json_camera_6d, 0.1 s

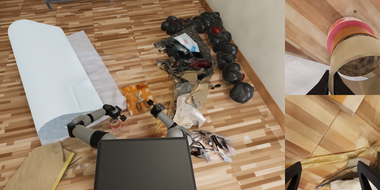R 126 146 1383, -2 30 96, 68 -70 23, 74. L -223 182 1373, -1 49 87, -61 69 -40, 6. Camera 1422, 1 -49 -87
{"right": {"position": [0.126, 0.146, 1.383], "rotation": [-0.732, -0.655, 0.188, 0.681, -0.696, 0.229], "gripper": 0.074}, "left": {"position": [-0.223, 0.182, 1.373], "rotation": [0.795, 0.533, -0.290, -0.607, 0.689, -0.396], "gripper": 0.006}}

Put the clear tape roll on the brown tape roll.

{"right": {"position": [0.126, 0.146, 1.383], "rotation": [-0.732, -0.655, 0.187, 0.681, -0.697, 0.228], "gripper": 0.075}, "left": {"position": [-0.221, 0.186, 1.379], "rotation": [0.789, 0.538, -0.298, -0.615, 0.684, -0.394], "gripper": 0.000}}
